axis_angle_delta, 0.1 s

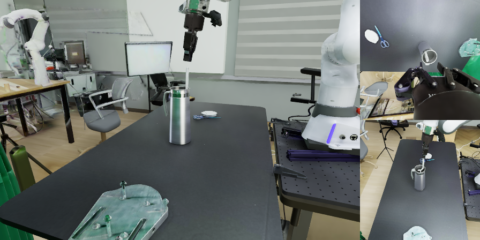R 543 57 345, 13 11 -98, -11 99 10, 55. Camera 260 917 391, 33 -89 -32, -94 -35 0

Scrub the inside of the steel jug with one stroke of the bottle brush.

position: 0.1 0.0 -2.6; rotation: -0.22 -0.97 -0.03 0.1; gripper: 3.8
